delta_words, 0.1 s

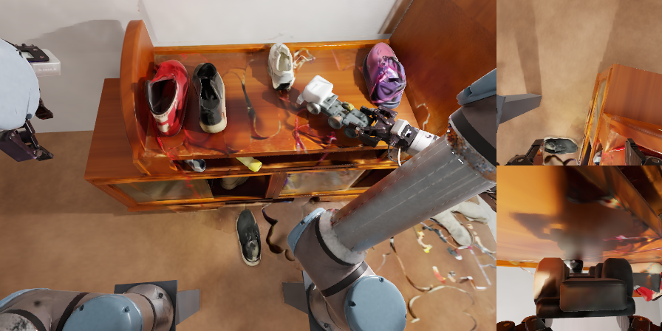R 361 674 480, -77 19 61, -63 0 -78, 72. L -372 429 250, -4 100 -1, -28 0 96, 87. Camera 1420, 2 91 41, 100 -2 0

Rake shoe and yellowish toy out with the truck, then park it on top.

R down 5 close 40 L right 0 tipaway 0 open 1
